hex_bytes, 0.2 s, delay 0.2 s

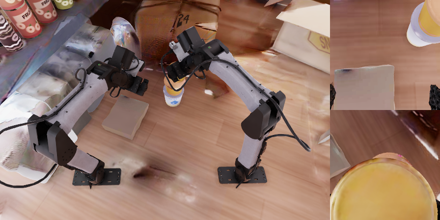R 50 631 569, -34 83 45, 81 1 59, 87. L -126 670 530, 24 84 49, 89 0 -45, 93. Camera 900, -1 86 52, 100 1 0

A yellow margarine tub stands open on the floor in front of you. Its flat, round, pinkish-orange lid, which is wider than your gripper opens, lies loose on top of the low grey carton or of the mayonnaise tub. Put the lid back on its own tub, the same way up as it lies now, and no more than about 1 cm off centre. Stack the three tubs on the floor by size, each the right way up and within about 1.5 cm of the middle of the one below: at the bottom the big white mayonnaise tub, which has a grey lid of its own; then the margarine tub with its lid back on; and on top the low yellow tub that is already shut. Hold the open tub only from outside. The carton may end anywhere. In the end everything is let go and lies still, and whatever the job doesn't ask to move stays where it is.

7FF8038518008008001BA7FD800805800800800000
